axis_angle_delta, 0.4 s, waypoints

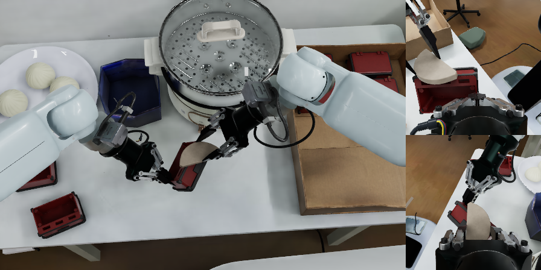R 439 -9 188, -14 64 -75, 97 24 2, 45. L 386 62 131, -31 -60 -74, -87 50 -4, 3. Camera 91 18 1094, 39 -3 -92, -8 -100 0

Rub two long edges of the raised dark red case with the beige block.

right position: 1.2 -0.9 1.9; rotation: -0.14 -0.44 -0.89 8.7; gripper: 0.0
left position: 0.4 1.2 -0.5; rotation: 0.48 -0.73 -0.49 9.2; gripper: 0.0
